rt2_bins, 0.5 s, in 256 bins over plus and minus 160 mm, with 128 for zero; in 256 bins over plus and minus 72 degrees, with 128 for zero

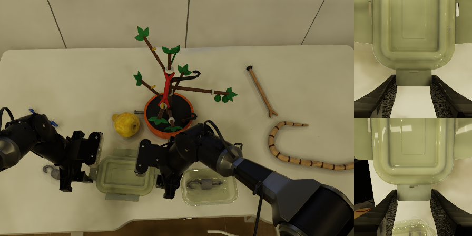R 280 19 83, 2 31 -95, 100 -5 1, 41. L 289 199 81, -2 -33 -94, -100 5 0, 41. Camera -2 0 855, 50 -2 -86, 1 -100 3

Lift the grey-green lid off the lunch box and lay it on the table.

0 127 126 98 128 129 129 162 127 127 99 128 128 128 163
